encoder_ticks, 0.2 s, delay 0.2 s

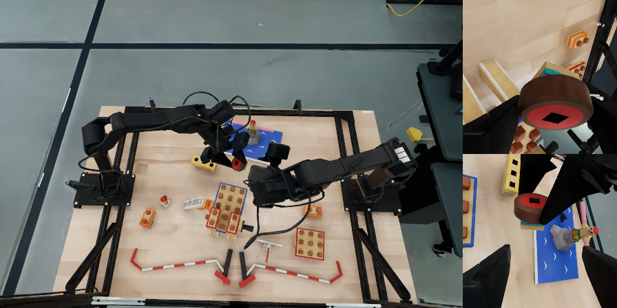R joints 16 98 93 -63 43 13, 10 -61 251, 58 44 -68, 81 -23 54, 54. L joints 21 103 81 -35 37 -73, 54 4 187, -41 -62 -67, 1 -74 68, 51. Camera -307 13 1034, 42 1 -91, 2 -100 0
2235,3168,3107,1326,2537,2193,54,2290,3217,2973,1653,2465,1223,51

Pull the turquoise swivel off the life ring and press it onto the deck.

2235,3168,3107,1326,2537,2193,54,2293,3201,2947,1711,2487,1243,11
